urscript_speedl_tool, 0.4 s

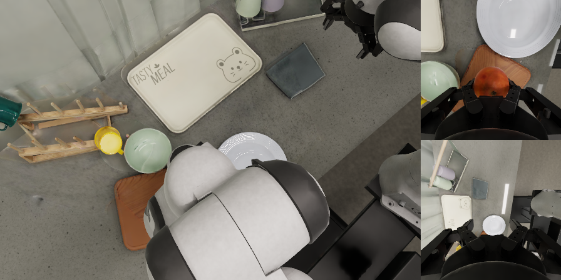R 278 744 429, -2 100 0, 69 1 -72, 85. L -54 1105 184, -1 100 2, 68 2 -73, 66. Camera 1208, 0 96 27, 100 0 0

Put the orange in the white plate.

speedl(in_tool([0.000, 0.000, 0.000, 0.00, 0.00, 0.00]), a=5) # right
rq_move(0) # right
speedl(in_tool([-0.001, 0.001, 0.003, 0.00, 0.01, -0.01]), a=5) # left
rq_move(176) # left
